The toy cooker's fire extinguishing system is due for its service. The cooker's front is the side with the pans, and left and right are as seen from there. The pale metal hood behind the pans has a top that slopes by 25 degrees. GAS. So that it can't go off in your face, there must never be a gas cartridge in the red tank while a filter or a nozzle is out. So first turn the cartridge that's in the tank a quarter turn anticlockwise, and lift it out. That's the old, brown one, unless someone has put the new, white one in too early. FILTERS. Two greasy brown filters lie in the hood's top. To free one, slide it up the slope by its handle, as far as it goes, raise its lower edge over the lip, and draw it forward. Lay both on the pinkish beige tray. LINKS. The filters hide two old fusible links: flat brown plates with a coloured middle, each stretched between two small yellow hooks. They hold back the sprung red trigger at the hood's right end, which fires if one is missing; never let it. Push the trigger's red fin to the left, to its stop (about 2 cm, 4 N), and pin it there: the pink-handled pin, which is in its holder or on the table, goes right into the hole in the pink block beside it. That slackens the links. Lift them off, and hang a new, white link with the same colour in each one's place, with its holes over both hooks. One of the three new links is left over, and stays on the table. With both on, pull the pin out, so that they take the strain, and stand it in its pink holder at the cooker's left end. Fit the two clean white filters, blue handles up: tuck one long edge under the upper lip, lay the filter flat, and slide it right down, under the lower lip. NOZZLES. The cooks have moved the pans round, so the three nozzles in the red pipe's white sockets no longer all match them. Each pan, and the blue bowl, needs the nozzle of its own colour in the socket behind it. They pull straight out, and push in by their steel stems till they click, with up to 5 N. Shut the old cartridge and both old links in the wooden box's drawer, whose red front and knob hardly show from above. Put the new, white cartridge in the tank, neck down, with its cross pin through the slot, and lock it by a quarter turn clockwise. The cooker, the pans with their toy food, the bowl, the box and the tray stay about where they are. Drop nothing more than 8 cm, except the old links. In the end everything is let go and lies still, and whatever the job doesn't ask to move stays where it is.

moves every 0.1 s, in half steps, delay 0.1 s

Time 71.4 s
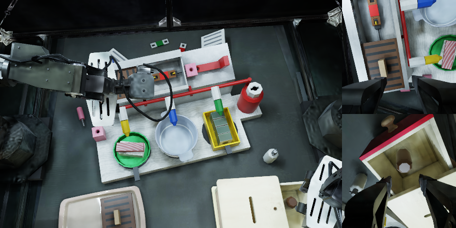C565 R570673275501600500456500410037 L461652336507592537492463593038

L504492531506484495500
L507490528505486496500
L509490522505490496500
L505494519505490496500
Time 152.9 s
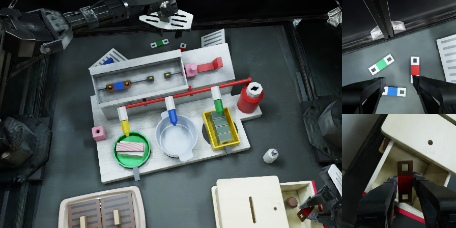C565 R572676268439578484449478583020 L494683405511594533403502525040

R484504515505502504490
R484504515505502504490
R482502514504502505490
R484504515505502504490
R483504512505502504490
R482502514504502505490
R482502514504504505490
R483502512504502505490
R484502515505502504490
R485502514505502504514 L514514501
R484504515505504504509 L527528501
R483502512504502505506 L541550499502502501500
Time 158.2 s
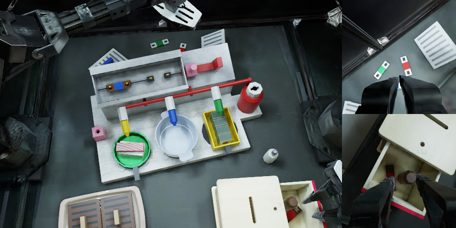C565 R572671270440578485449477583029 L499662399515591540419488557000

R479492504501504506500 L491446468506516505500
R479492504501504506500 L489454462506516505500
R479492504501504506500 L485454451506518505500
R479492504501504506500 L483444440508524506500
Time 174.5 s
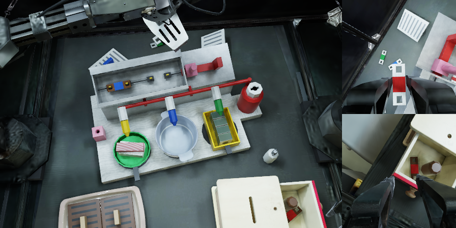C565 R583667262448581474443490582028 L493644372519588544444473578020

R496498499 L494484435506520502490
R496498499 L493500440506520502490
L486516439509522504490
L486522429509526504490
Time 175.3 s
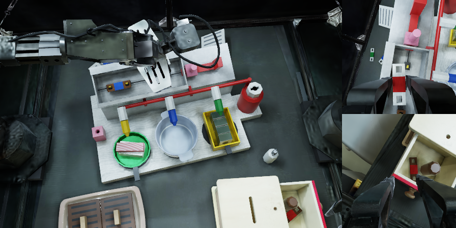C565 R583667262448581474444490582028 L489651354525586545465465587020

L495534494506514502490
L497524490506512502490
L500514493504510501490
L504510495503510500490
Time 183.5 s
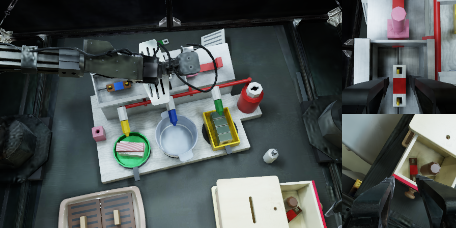C565 R583667262448581474444490582028 L491667356524586545479459589030

L492506504
R475496516503502500500 L492508504
R451490531503504500500 L492506504
R432488544503508500500 L492510504
R429490547504510501500 L492506504
R429492547504508501500 L492506504
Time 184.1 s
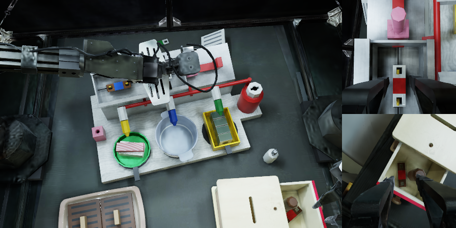C565 R571665270446582478446487583028 L491667356524586545479459589030

R454498531503506500500 L492508504
R453496532503506500500 L493498500
R447492533503504500500 L494488495
R432488544503510500500 L497476490
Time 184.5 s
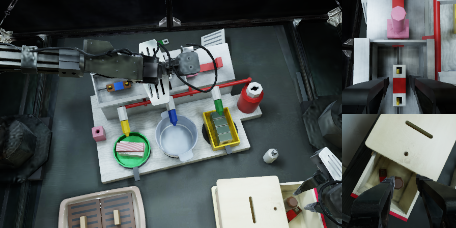C565 R563665275446582482447484584028 L490667356523587545479459589030

R449488527499508502500 L502476491
R451488525500506503506 L502472487
R444488528502504501506 L502468487
R428488538503508500500 L502460487
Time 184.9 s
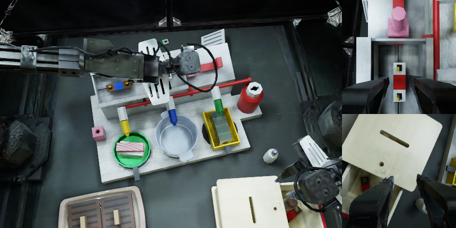C565 R554663282445582486450482585033 L490664355521587545479459589030

R448492529500508500500 L503466490
R448490526500508500500 L502456494498504496500
R441488528502506501500 L501444498494508498500
R430488540502508501500 L502434501493510500500
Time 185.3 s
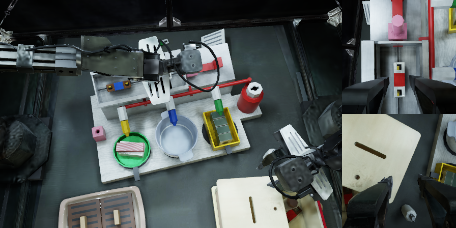C565 R544662288445583490453479586033 L491659353522588543483460590030

R448488529500506503500 L498450506494504498500
R448490526500506503500 L494442518492504497500
R440488530502506501500 L494428528490510500500
R427486540502508501500 L493416540490512500500
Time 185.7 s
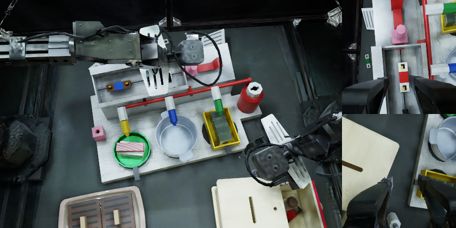C565 R533660295444583494457476587033 L491649356523590536491465593030

R447488530499508502500 L491436531491506498500
R447488527500506503500 L488448539491506498500
R440488530502504504500 L489454552490510500500
R429488541503508502500 L485454569489512502500
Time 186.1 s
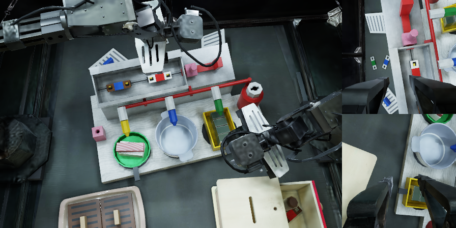C565 R525660300444583498459474587033 L490641361524592530497469595030

R447488530500508503500 L489472554492506501500
R445490529500506503500 L489502552490506503500
R439490531502504501500 L491526551488512503500
R427486543503508502500 L487536563486514505500
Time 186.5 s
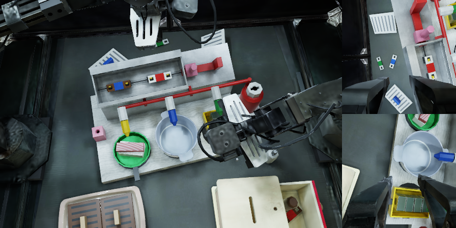C565 R515659306444583501461472588033 L489640371524594523505475597030

R447486533500508503500 L490526553490506503500
R449486531500506503500 L491536546490506503500
R439486534502506504500 L494548538489512502500
R427486543502508504500 L492560544486514502500
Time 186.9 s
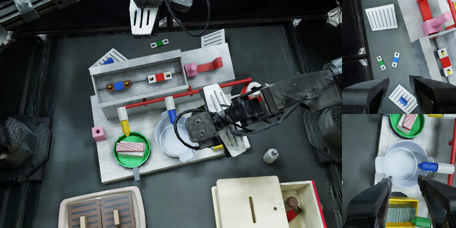C565 R506658313443582506465470588033 L487646379523596516512481597030

R447486533500506503500 L489546537489506502500
R447486533500506503500 L489552532490506503500
R441486535502506504500 L491560528489512504500
R429486547502508504500 L491574531486514505500
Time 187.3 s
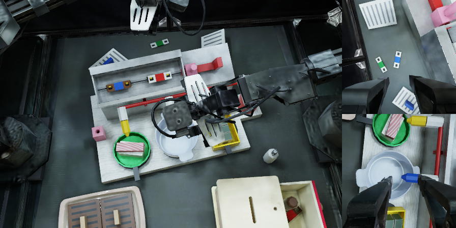C565 R494657320443582510468467589033 L486657387521597508521487597030

R449486534502506504500 L488556526489508504500
R449484534502506504500 L486554525490506503500
R439484537502506504500 L491560521488510503500
R429482544504506505500 L492572524486512505500
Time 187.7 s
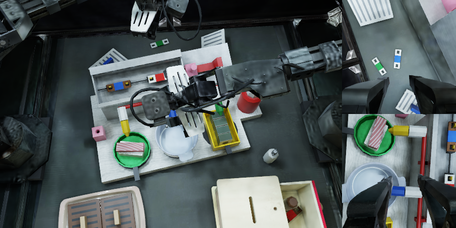C565 R485657327444581514470465589033 L484668391518598501528494596030

R448484539502506504500 L490550520490508503500
R449484537501506506500 L495532516493506500500
R441482538501506506500 L499526512494506498500
R431484548504508505500 L498532513493506500500
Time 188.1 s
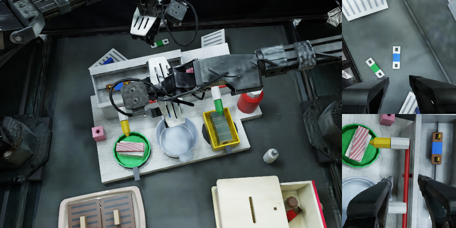C565 R476657332444581517473463589033 L483675394516599496532499595030

R449480537501506506500 L497522510496504499500
R456484532502506504500 L498506506
R457484530501504506500 L500496503
R460486530501504506500 L503496500
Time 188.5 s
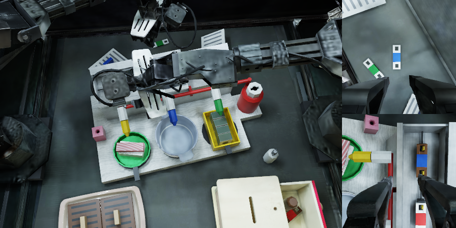C565 R468658338444581520475461589033 L483678395516599494534501594030

R465484529502504507500 L503494500
R472482524501504506500 L500496500
R477480517501504506500 L502494501
R482482514501502506500 L502494501
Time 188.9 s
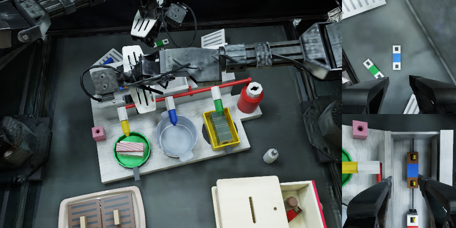C565 R463659342445580522477459589033 L483678395516599493534501594030

R484484515501502506500 L499496502
R485482516500502507500 L499496502
R485482516500504507500
R486484515501502506500 L499496502
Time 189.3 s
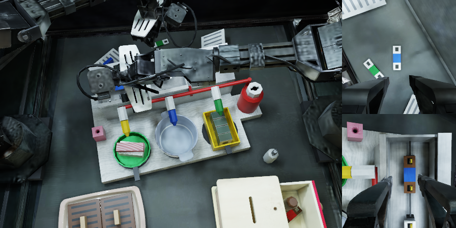C565 R461661344445580523478459588033 L483678395516598494534501594030

R489480512500502507500 L500496500
R492478507498502506500 L499496502
R494472508498502506500
R495476504498502506500 L499496502
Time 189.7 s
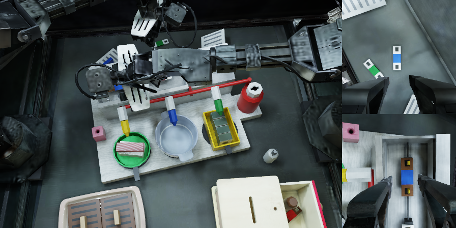C565 R460661345445580524478458588033 L483678395516598493534501594030

R496474505
R496476502498500506500
R498478503 L499496502
R498476503498502506500
R496476505498502506500
R496476505
R498476503
R496476505
R496478505
R496476505
R498478503
R496476505
R498480503
R497476500
R497478500
R496476502
R497476500
R494492508500502507500 L501510498500500500510
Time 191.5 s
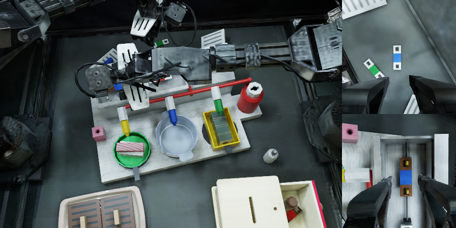C565 R460661345445580524478459588033 L483678395517598493533501594030

R490510517500502510500 L500520500500500500510
R493524520498502509500 L500528500500500500506
R497534523 L497534498
R501526518 L495528496
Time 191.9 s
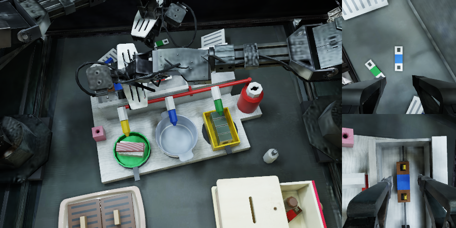C565 R458664348441577524480458588033 L483680396518598495533499594040

R502518511 L495522496
R502506507499502502467 L496520495
R503502502500502500467 L496520495
R504500501497502500481 L496520495
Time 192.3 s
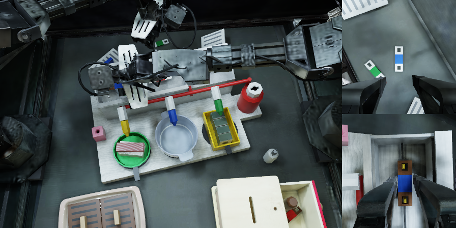C565 R458667349441577524481457588020 L483680396518598495533499594040

R504500501497502500482 L496520495
R506500502498502499482 L496520495
R505500504500500500482 L496520495
R505500504 L496520495
R503500502 L496520495
R503500502 L495518496
R503500502 L498510499
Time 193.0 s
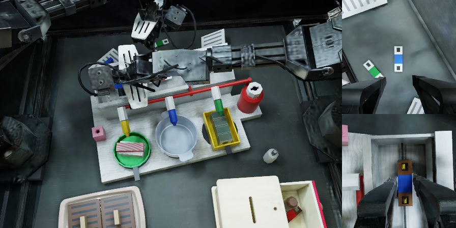C565 R458667349441577524481457588020 L483682395517598494533500594040

R504500501 L498508499
R503500502 L498506499
R503496500 L500504500
R504492498
R504486495 L498506499
R503480492
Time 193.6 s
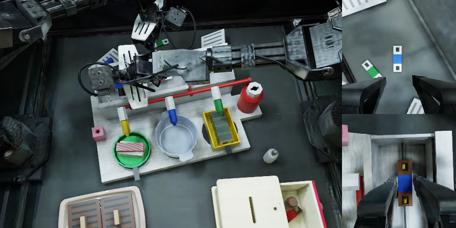C565 R458667349442577524480458588020 L483682395517598494533500594040

R504474491
R501468488
R502454484
R502442481
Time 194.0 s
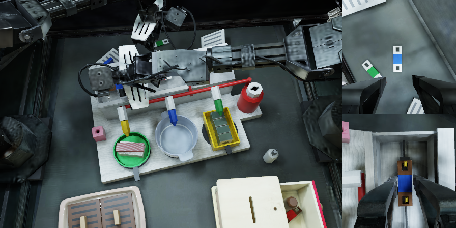C565 R459666349443579525480458588020 L483682395517598494533500594040

R511422466496494505490
R522402451496490505490
R540396435495486504490
R558394424495484504490
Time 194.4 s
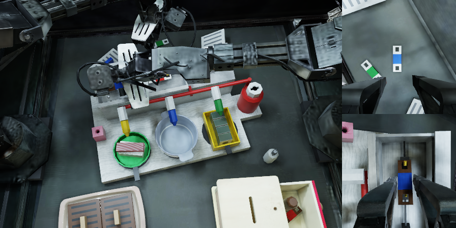C565 R460663347444579523477458588016 L483683395517598494533500594040

R500500500500500500485
R500500500500500500500
R498530513
R507492508
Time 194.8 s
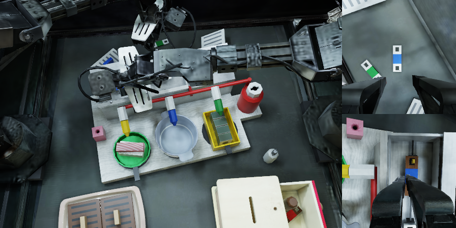C565 R462663345446581522475459588000 L483683395517598494533500594040

R503492500
R503492500 L501500498
R503492500
R503492500
R504492498
R502490501
R503492500
R503490500
R504492501
R502490501
R502488501
R501490498
R502488501
R501488498
R502488501
R502490501
R502488501
R501490498
R502490501
R502490501
R503490500
R503490500
R500492500
